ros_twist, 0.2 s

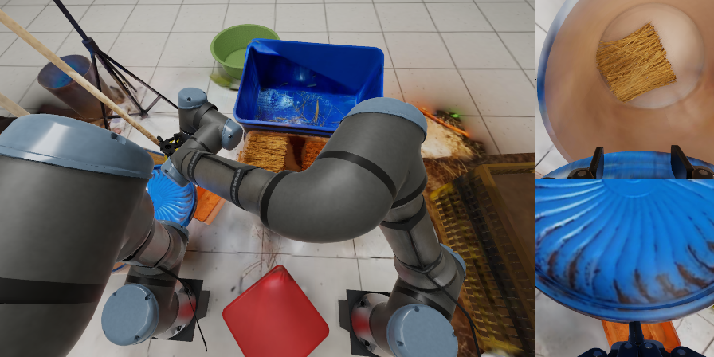R 422 313 310, -27 25 -93, 72 69 -2, 0. L 195 545 313, 16 -20 -97, 72 69 -2, 61. Camera 71 -3 1015, 44 5 -89, 6 -100 -3

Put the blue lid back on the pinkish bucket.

right_twist: {linear: {x: -0.014, y: 0.043, z: 0.000}, angular: {x: -0.02, y: -0.01, z: 0.05}}
right_gripper: {position: 0.000}
left_twist: {linear: {x: -0.023, y: 0.031, z: 0.000}, angular: {x: 0.00, y: 0.00, z: 0.03}}
left_gripper: {position: 0.060}
